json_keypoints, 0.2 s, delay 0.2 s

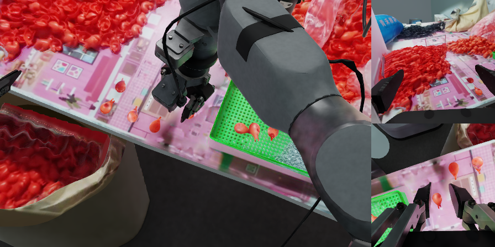R 481 26 69, -23 9 -97, 25 97 3, 29. L 420 320 179, 93 -27 -26, -27 -96 3, 100. Camera 155 -135 959, 33 15 -93, 41 -91 0
{"right": {"points": [508.3, 15.4, 185.2, 474.4, 2.0, 68.3, 486.9, 49.4, 69.5]}, "left": {"points": [308.3, 351.9, 210.6, 403.3, 261.9, 180.4, 435.8, 377.8, 177.3]}}

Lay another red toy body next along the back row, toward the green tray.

{"right": {"points": [511.2, -22.0, 190.0, 482.1, -40.8, 72.5, 504.2, 3.8, 70.4]}}
